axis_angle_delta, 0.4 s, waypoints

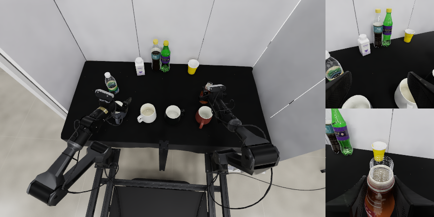R 346 -233 172, 92 18 -35, 20 -98 0, 40. L 232 214 232, 85 -35 -39, -37 -93 2, 88. Camera -192 1 934, 47 1 -88, 5 -100 2

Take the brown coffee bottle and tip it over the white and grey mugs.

right position: 0.1 0.0 1.4; rotation: 0.38 -0.91 -0.15 2.3; gripper: 0.0
left position: 0.0 0.0 0.0; rotation: 0.82 -0.19 0.54 0.5; gripper: 9.0
